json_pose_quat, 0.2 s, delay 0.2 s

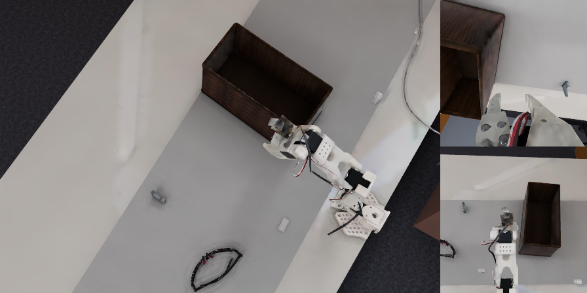R 229 3 183, 49 0 -87, -14 99 -8, 32. Camera 107 391 1437, 15 -24 -96, -85 -53 0
{"arm": {"position": [0.229, 0.003, 0.183], "rotation": [0.254, -0.079, 0.964, -0.020], "gripper": 0.032}}

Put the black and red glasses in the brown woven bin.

{"arm": {"position": [0.242, 0.108, 0.143], "rotation": [0.200, -0.211, 0.956, 0.031]}}
